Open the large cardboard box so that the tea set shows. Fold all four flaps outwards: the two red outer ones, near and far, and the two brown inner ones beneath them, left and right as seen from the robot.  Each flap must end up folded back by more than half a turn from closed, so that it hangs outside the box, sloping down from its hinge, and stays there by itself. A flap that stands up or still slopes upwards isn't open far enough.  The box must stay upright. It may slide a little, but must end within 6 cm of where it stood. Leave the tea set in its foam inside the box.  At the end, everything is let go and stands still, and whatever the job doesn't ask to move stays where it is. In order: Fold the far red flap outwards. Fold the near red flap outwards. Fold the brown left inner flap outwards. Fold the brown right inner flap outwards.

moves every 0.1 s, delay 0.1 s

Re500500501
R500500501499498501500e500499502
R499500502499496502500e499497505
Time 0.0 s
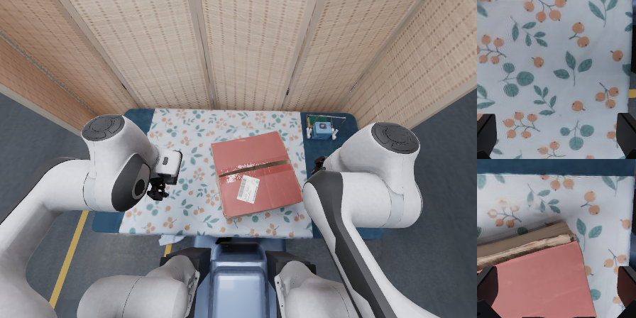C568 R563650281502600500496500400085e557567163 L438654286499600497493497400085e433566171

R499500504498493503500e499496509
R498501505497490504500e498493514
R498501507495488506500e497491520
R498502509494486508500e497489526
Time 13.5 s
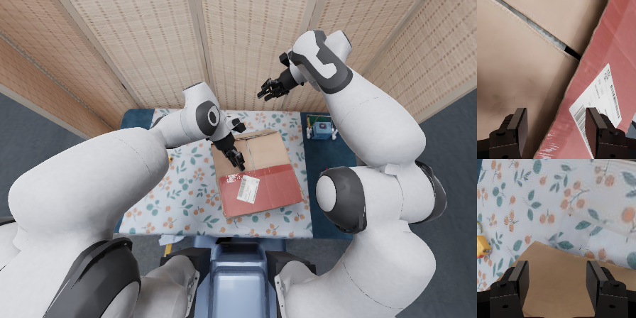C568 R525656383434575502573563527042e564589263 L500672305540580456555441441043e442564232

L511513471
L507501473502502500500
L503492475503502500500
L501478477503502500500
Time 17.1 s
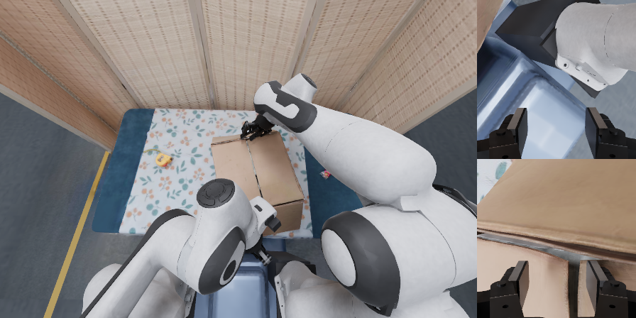C568 R507676343447584489582554517042e555571243 L514654231530589465559454433043e424573160

R498510494 L496509489503499501500
R498508494 L495509492503499501500
R499507494 L495508495503499501500
R499506494 L495508496
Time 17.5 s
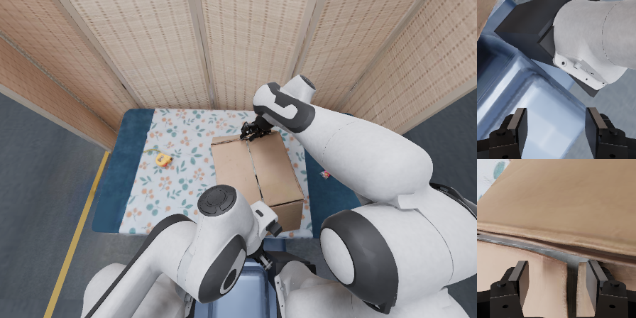C568 R507677343447584489582554517042e555572243 L514654229530589465559454433043e423574158

R499506494 L495508497
R499506494 L495508497
R499506494 L495507497
R499505494 L496505497
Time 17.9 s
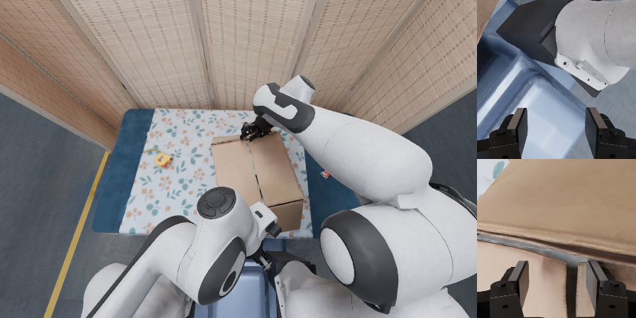C568 R507678343447584489582554517042e555572243 L514655229529589466559455433043e423575158

R499504495 L496505497
R499504495 L497504497
R499503495 L498503498
R499503495 L498503499
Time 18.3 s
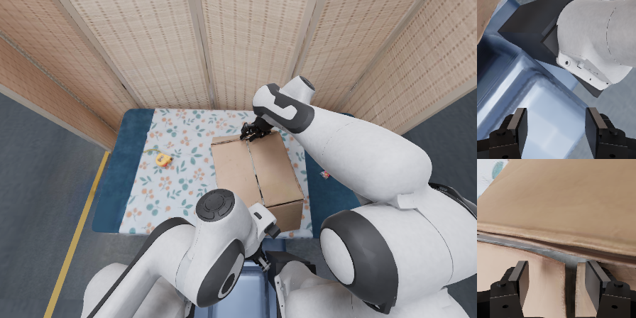C568 R507678343447584489583554517042e555572243 L513655229529590467560456433043e422575157

R499503495 L499503499
R499502495 L499503499
R499502495 L499503499
R500501496 L498503498
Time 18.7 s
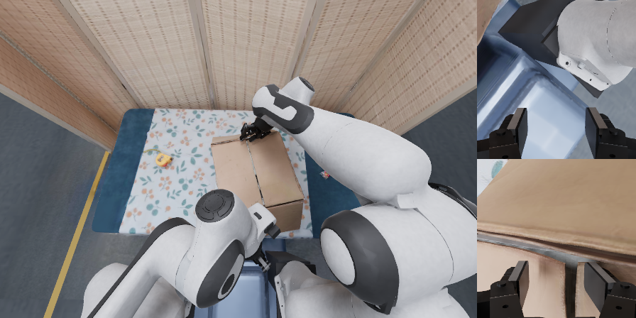C568 R506679342447584489583554517042e555572243 L513655229529590467560456433043e422575157

R501499498 L498503498
R501498499 L499502498
R502498500 L499502499
R502498500 L499502499
R502498500 L499502499
R502498500 L499502499
R502498500 L499501499
R502498500
R502498500
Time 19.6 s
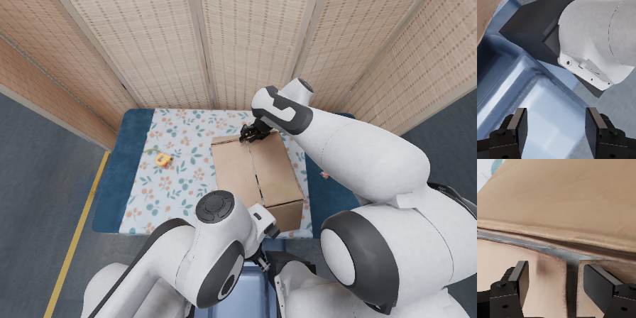C568 R506679341447584488582554517042e555572243 L513656228529590467560456433043e422576156

R502498500
R502498500
R502498500
R501498500
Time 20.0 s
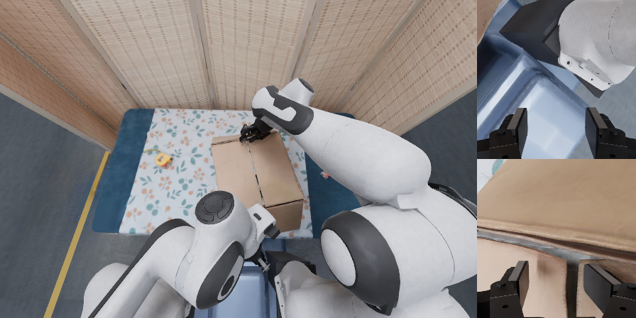C568 R506679341447584489582554517042e555571243 L513656228529590468560456433043e422576156

hold
hold
hold
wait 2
R497501499 L498490510501501501540
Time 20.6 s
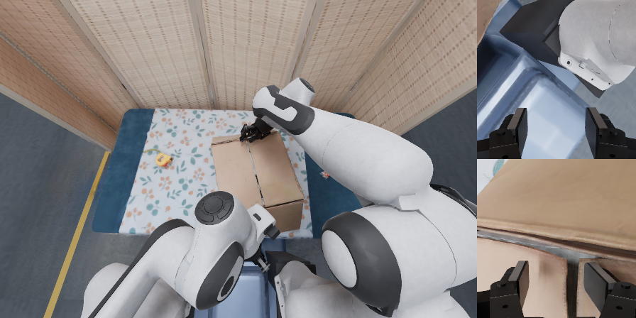C568 R506678341447584489582554517042e555571243 L513656228529590468560456433043e422576156

R494502499 L495479520502502502540
R490503498 L493468530503503502540
R490503498 L492470530503503503531
R488504497 L486470532501504504523
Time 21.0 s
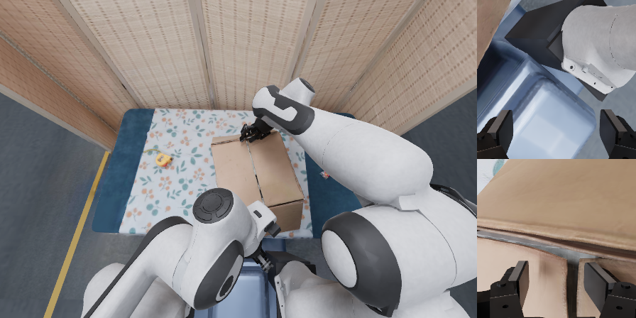C568 R506678341447584489582554517042e555571243 L513651233530591472559459431071e423575157

R486504497 L481471534501505505514
R484505497 L476470538501506505505
R485504498 L479475532500505504500
R484503499500500502500 L475477533499505504500
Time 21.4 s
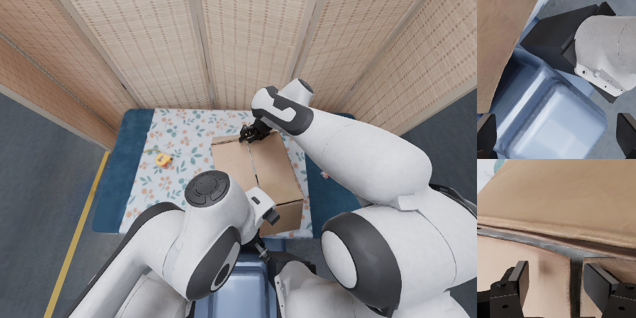C568 R505679340447584488582555518042e555571243 L509643242527593475559463428085e425574159

R484502500 L470479534500506505500
R484502500500501504500 L465477537500506506500
R486502501500500503500 L470481531500506505500
R487499502500500504500 L468481531500506505500
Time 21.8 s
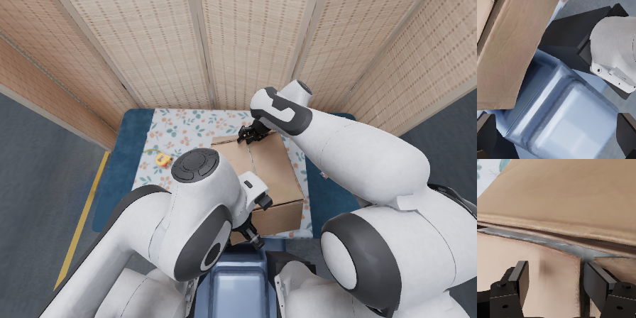C568 R503679340445582488581557517042e555571243 L503638250525594477558467426085e427572161

R487496501499500505500 L464483532500506505500
R487493501499500506500 L458482534500506505500
R488493500498500506500 L463485529499505504500
R490488501498499506500 L460486528500505504500
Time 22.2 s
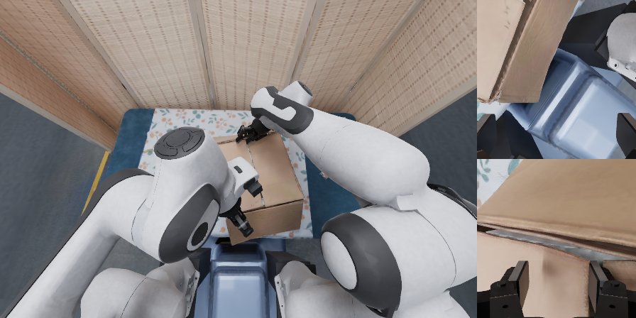C568 R502678340442581488579559517042e555571243 L496634258522595479557470423085e428570164

R489483500498499507500 L457487528500505505500
R488478500498499508500 L452486530501505506500
R488478501498499507500 L459487524500505505500
R486472501498499505500 L456488524499505505500
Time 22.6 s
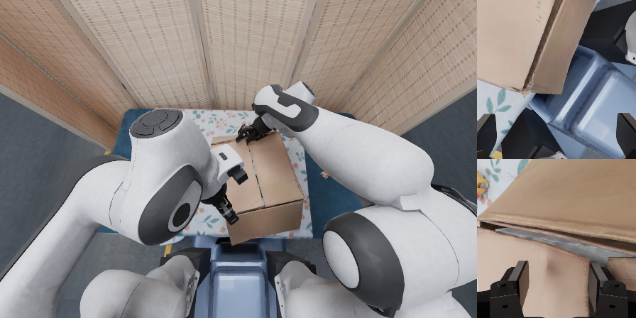C568 R502676339438577487576563516042e556571242 L487632265520596482556474421085e429569165

R484468501499499503500 L453489523499505505500
R482464501 L447489525500505505500
R484468501 L454491521499504505500
R482465498 L452491519499504505500
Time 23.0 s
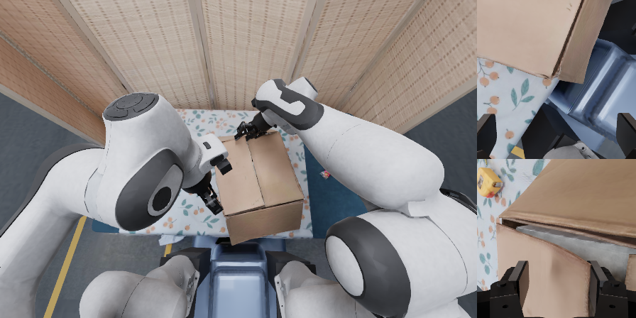C568 R499669339436576487574565518042e556570240 L477630271517597485554478419085e430568167

R479462496498501499500 L449492518500505505500
R475458494 L444491519500505505500
R478464495498501498500 L451492515499504505500
R475465491498501496500 L449493513499504505500
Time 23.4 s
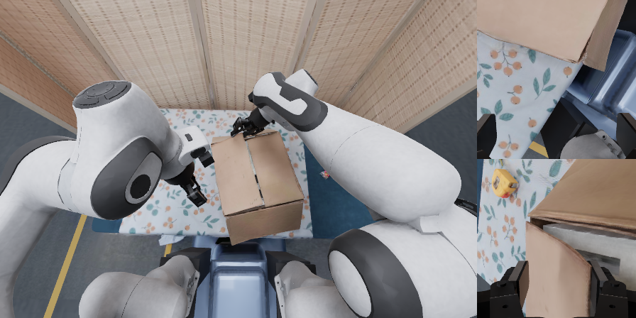C568 R495660338436576488574565518042e555568236 L466628276515598488552482417085e430568167

R473467488499500493500 L446494511499504505500
R470466484499500491500 L441494511500504505500
R475472487499500492500 L449494509499503505500
R473474486500501491500 L447494507500504505500
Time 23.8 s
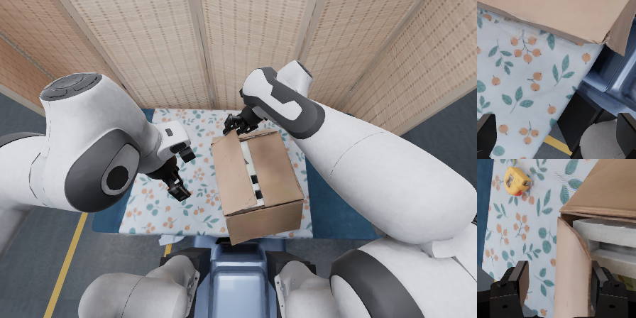C568 R487652334439578488576562518042e553565231 L455628279512599490551485415085e430568167

R472476485500501490500 L444495505500504505500
R468477484500501489500 L439495504501504505500
R472481488500501491500 L447495502500503504500
R469484489501502491500 L446495500501503504500
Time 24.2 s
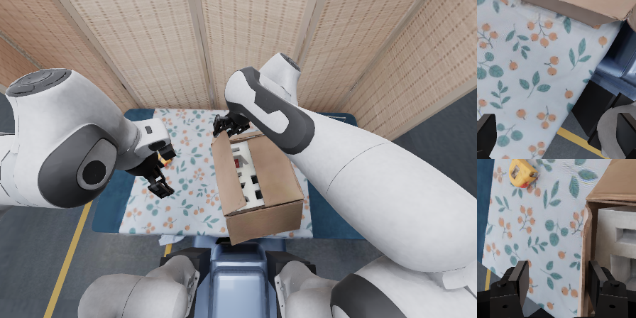C568 R479647328445582487580557519042e551564227 L443627281510599492549488413085e430568167

R467487489502502491500 L444496498501504505500
R462488488503503490500 L438497496502504505500
R468489492503503492500 L448498496501503505500
R465492491503503492500 L446499493502503504500
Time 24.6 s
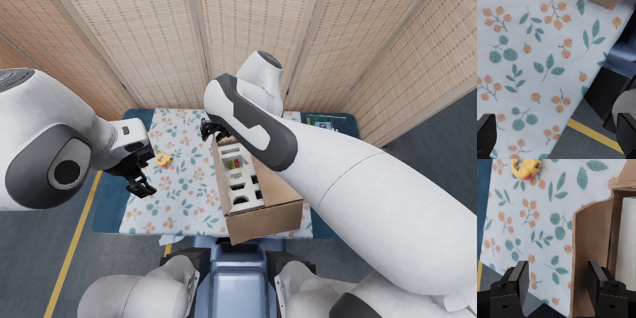C568 R470645323450586487584551520042e549563224 L431626281507600494546491412085e430569166

R464496491503503491500 L445500491502503505500
R461499490503503490500 L439501488503503505500
R466498493503502492500 L448502489502503505500
R464503494503502493500 L448503486502503504500
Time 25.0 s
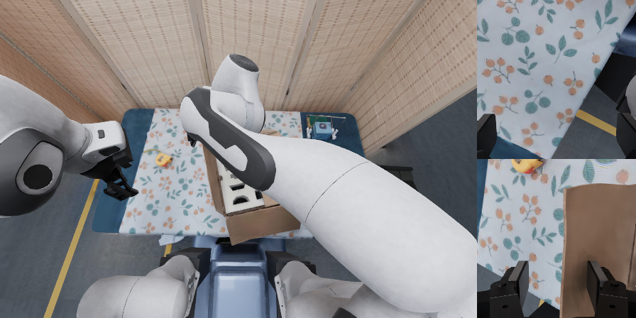C568 R461645317457589488587545521042e547563223 L419626280505600497545495411085e430570163

R463508495503503492500 L447504483502503505500
R459513494503503492500 L442504481503503505500
R464510497503503493500 L450504483502503505500
R463514497503503493500 L464503486501502504500
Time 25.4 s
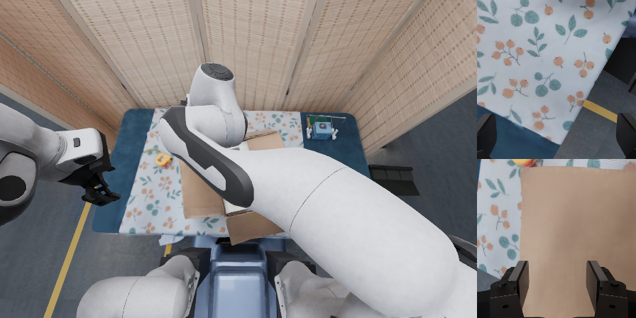C568 R452649312463592490590538521042e544564224 L408626277503600500543499410085e430572161

R463518497503503493500 L476503490500502503500
R461523495504503492500 L482503493499501503500
R458520495504503493500 L483503494499501503500
R457514495503502494500 L483503494499501503500
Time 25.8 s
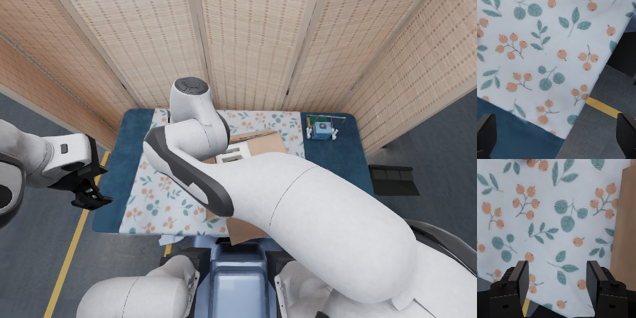C568 R445656308470595491593531522042e541565227 L406626276503600501542500409085e430573159

R480500505504502491500 L483503494499501503500
R504489515505503488500 L483502494499500503500
R521482520505503486500 L483502493499500503500
R533484521505503484500 L483502493498500503500
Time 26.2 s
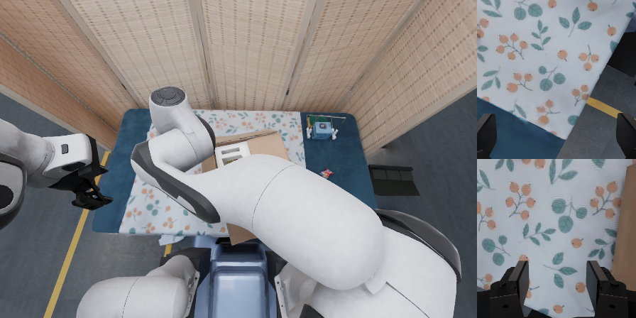C568 R444657308479598494595522523042e539567229 L406626276503600502542500409085e430573159

R539488520505503483500 L483502493498500503500
R542493518505503482500 L483502493498500503500
R543497516506503481500 L483502493498500503500
R543499516506503481500 L483502493498500503500
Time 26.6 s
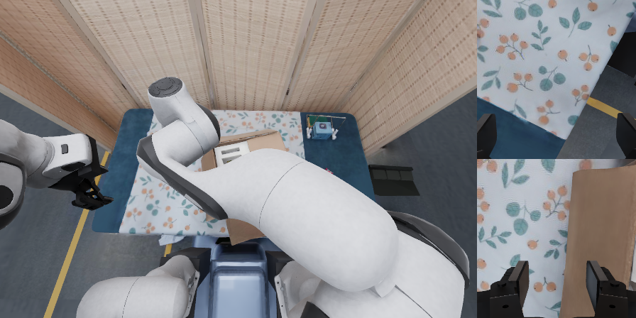C568 R457657313495600497597505524042e539567229 L405627276502600501542500409085e430573159

R542500516506503482500 L485502494499500503500
R542501516506503482500 L489502495
R543503516507503482500 L494501497
R543505515507503481500 L497501499
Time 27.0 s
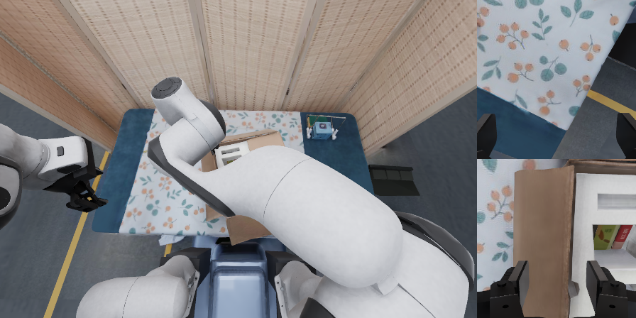C568 R471659317512599500596488524042e540567229 L402627275500600501542501409085e431573159

R543508515507503481500
R542509515507503481500
R541510516508503482500
R540513517508502482500
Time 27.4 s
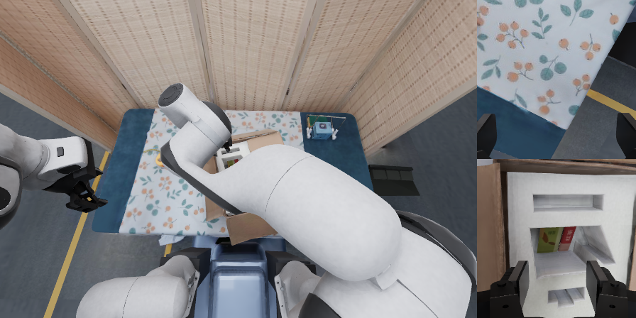C568 R485663320529596504593471523042e540567230 L402627275500600501542501409085e431573159

R539515517508502482500
R538516517508502481500
R535518518508502481500
R531518518508502483500
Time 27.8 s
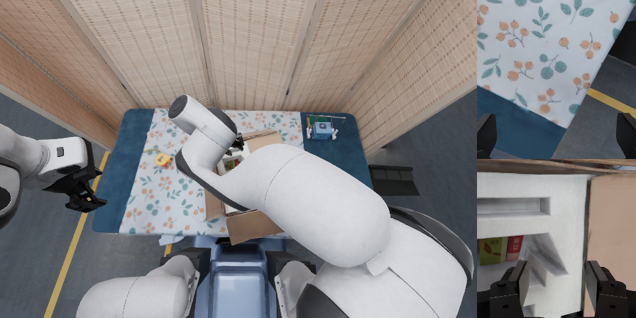C568 R499669324545589508586454522042e540568232 L402627274500600500542501409085e431573159

R525517517508502485500
R520514515507502487500
R511507513507502490500
R505506511506502493500
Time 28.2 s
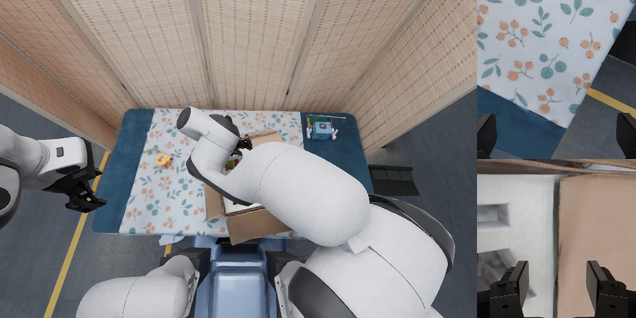C568 R507676326555583509580444521042e539570235 L402627274500600500542501409085e431573159

R502505510506502495500
R501505509506502497500
R501505509506501497500
R499504510506501498500
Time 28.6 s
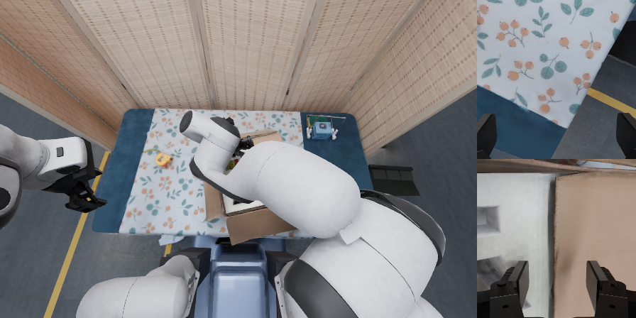C568 R510678326557581509579442521042e538571237 L402627274500600501542501409085e431573159

R498504511506501498500
R497505511506501499500
R497506512507500499500
R497505512507500499500
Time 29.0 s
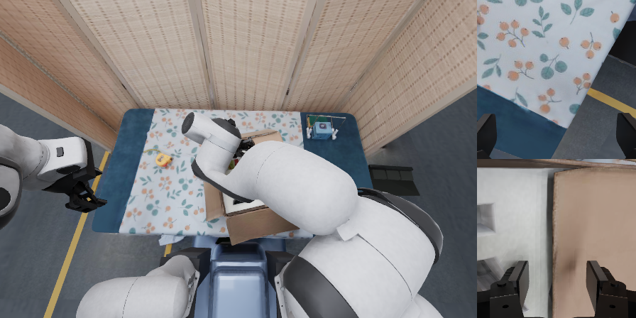C568 R511680326558581508578441521042e538571237 L402627274500600501542501409085e431573159

R496503512507500500500
R496503512507500500500
R496503512506500500500
R496503512506500500500
R496503512506500500500
R496503512506500500500
R496503512506500500500
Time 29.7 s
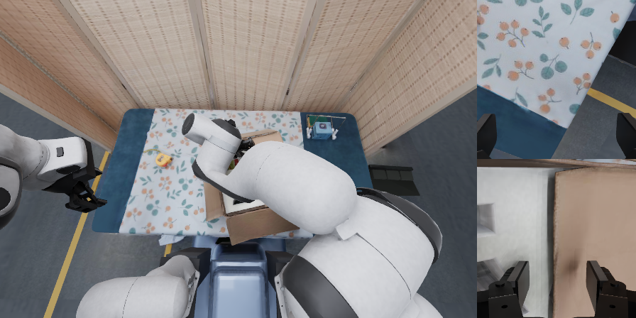C568 R511680327558581509578441521042e538571237 L402627274500600501542501409085e431573159

R496503511506501500500
R496503510505501500500
R496503508504500500500
R496503507503500500500
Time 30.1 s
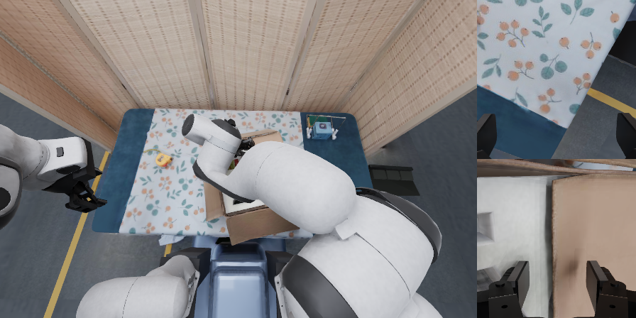C568 R511680328559580511578441519042e538571237 L402627274500600501542501409085e431573159

R496502506
R496502506
R497502506
R497502506
R497502506
R496502506
R497502506
R497502505
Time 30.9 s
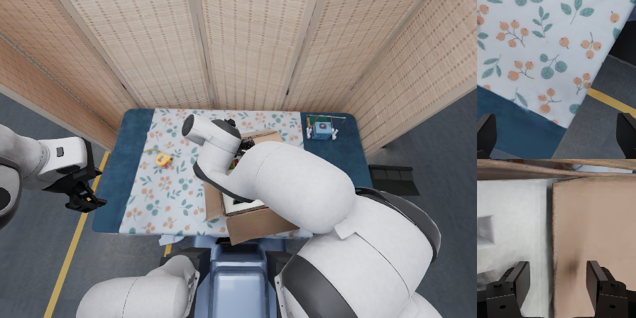C568 R511681328559580511578440518042e538571238 L402627274500600501542501409085e431573159

R497501505
R497501504
R497501504
R497500504
R497500504
R497500504
R497500504
R497500504
R497500504
R497500503
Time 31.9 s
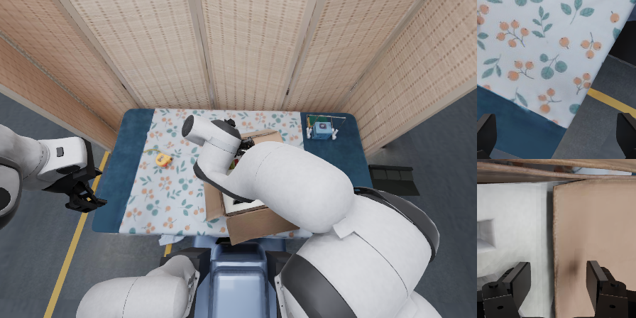C568 R511681329559580512578440518042e538571238 L402627274500600501542501409085e431573159

R497500503
R498500503
R498500503
R498500503
R498500502
R498500502
R498500502
R498500502
R498499502
R502499503
R507499504
R513499505
R517500505
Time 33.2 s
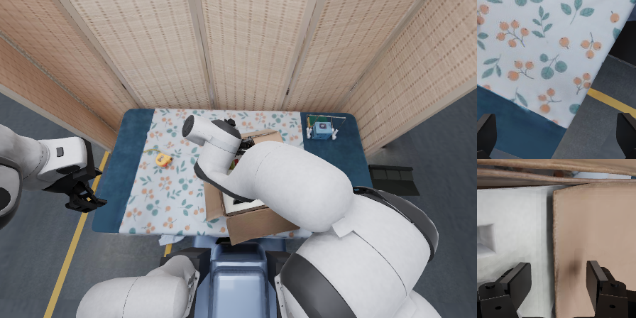C568 R511681330558580513578440517042e538572238 L402627274500600501542501409085e431573159

R520499503
R522499502
R520494499
R518489497
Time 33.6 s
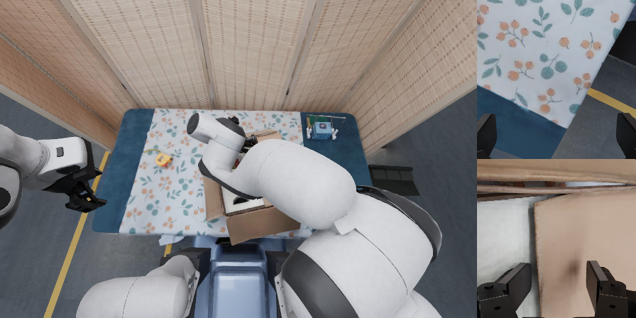C568 R515681332559580513579440515042e539571238 L402627274500600501542501409085e431573159

R515479495498497499500
R514471493498497500500
R514461490498497500500
R516453487498498499500
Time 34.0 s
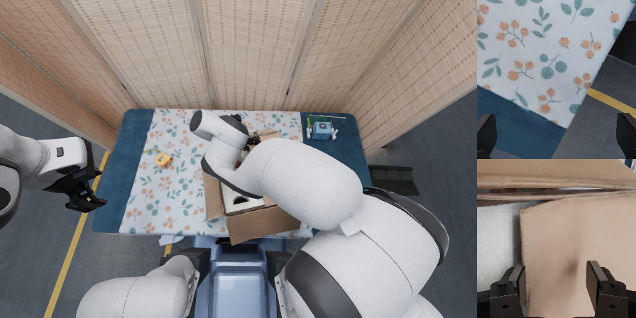C568 R516677334558580515579440515042e540570236 L402627274500600501542501409085e431573159

R525440487497499501500
R533430486495499502500
R545430484493500507500
R554434482492500511500
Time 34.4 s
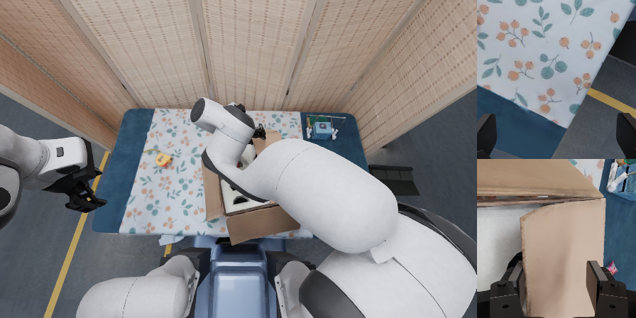C568 R522662336556581516580441516042e544566230 L402627274500600501542501409085e431573159

R556448481492500513500
R554462480492500513500
R546473480493499513500
R542484482494498513500
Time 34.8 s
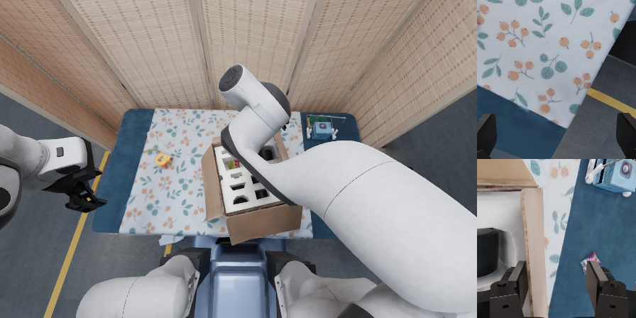C568 R540647336548587511586451516042e551562220 L402627274500600501542501409085e431573159

R541489484495497513500
R541492486495497513500
R542496486495497513500
R542500487495497514500
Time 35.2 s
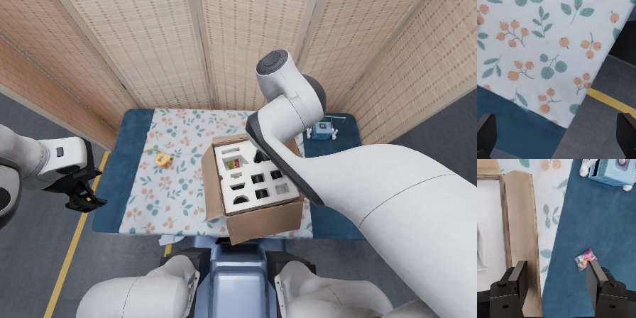C568 R554645336539592509590460518042e555560216 L402627274500600501542501409085e431573159

R541503487495497514500
R540508488496497514500
R538513489496497514500
R535516489496497514500
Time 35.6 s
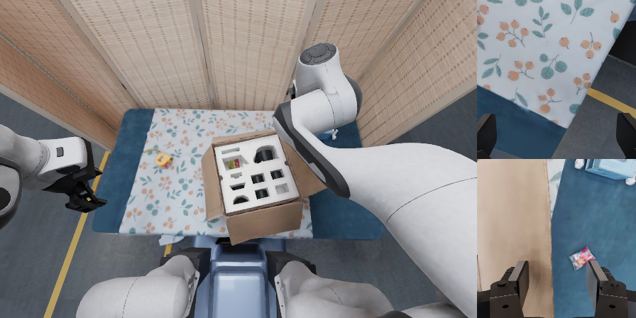C568 R569647336529596506594470519042e559560215 L402627274500600501542501409085e431573159

R532521489496497515500
R529526491497497515500
R527530493497497515500
R525525495497497513500
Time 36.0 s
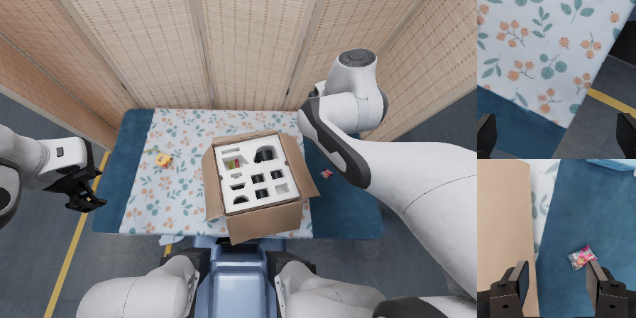C568 R581654335518598504596482519042e561561217 L402627274500600501542501409085e431573159

R523518496498497511500
R520488496499497509540
R517461496499497507540
R516439496500497506539
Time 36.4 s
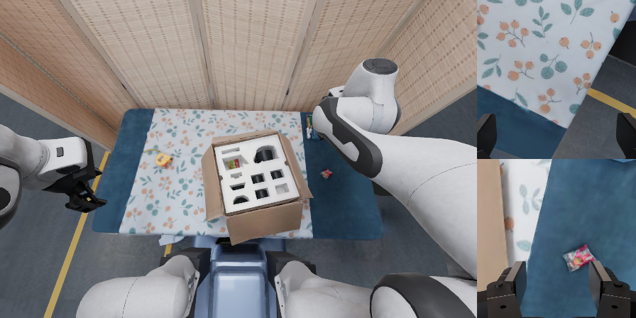C568 R591657335513599503597487520055e563561219 L402627274500600501542501409085e431573159

R514427493499497505530
R506443490498497505521
R498464489498497506511
R492484489497497506500
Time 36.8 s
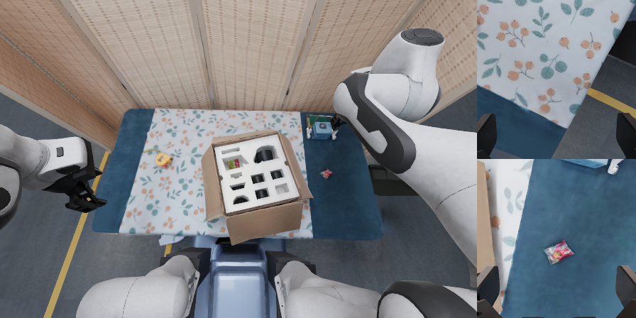C568 R598640336513599504597486519085e564561217 L402627274500600501542501409085e431573159

R489495489497497506500
R489498489497497505500
R489497490497497505500
R489497490497497505500
R489497490497497505500
R489497490497497505500
R489497490497497505500
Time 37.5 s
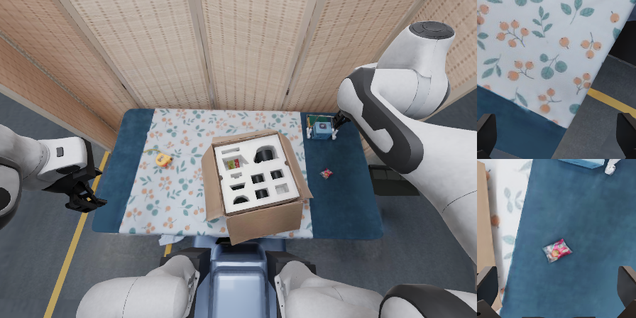C568 R597639335512599504597487520085e564560216 L402627274500600501542501409085e431573159

R490496492498498505500
R493495494499498503500
R497495496
R499496496
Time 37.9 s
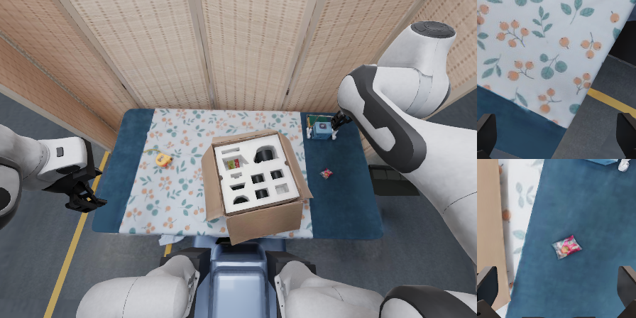C568 R595639334509600502597490522085e564560216 L402627274500600501542501409085e431573159

R499496497
R499497497
R499497497
R499497497
R499497497
R499497497
R499497497
R500498498
